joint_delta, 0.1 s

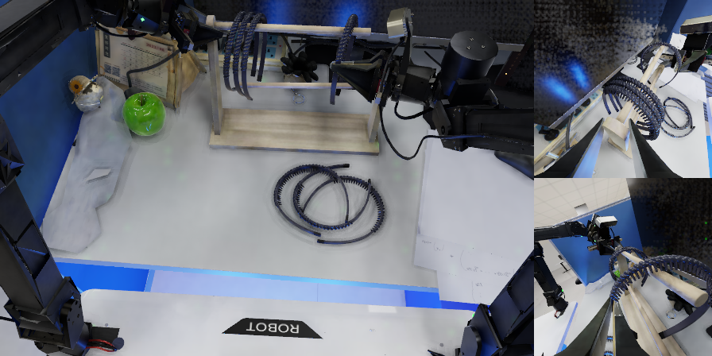R joints 9 100 52 46 -66 18, 393 -86 210, 26 96 -3, 89 -25 -37, 3. L joints -7 104 92 -33 45 30, 460 125 223, 38 -78 -50, -86 -50 12, 33. Camera -114 -7 704, 52 4 -85, 6 -100 -1

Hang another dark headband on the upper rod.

R566554534528525457497 L500500500500500500491
